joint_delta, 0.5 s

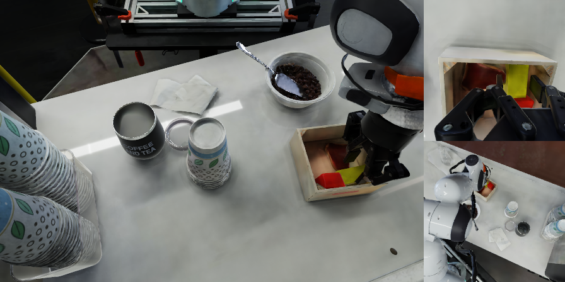R joints 23 28 5 -119 -14 156 117, 555 288 48, 16 3 -99, 97 20 16, 40. Camera 745 21 532, -46 -1 -89, 0 100 -2

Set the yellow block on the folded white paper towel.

R529493465458461586532501
